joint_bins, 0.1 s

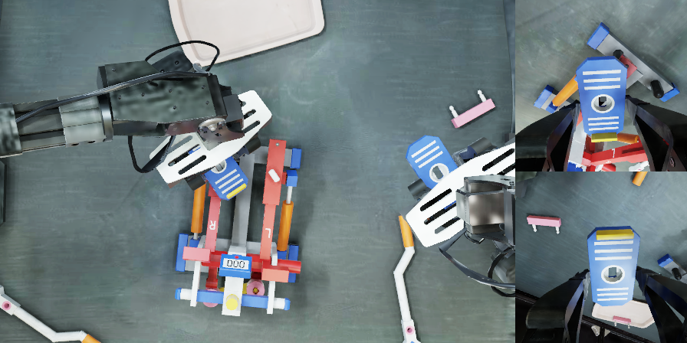R joints 3 -21 33 -10 79 -118, 26 -229 173, 17 -1 -98, -54 83 -11, 45. L joints 12 19 2 -12 72 -110, 39 48 96, -20 1 -98, 56 -82 -12, 46. Camera 3 6 871, 3 -2 -100, 0 -100 2

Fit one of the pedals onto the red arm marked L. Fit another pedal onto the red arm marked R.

128 128 128 128 128 128 144 128 128 129 128 127 128 141
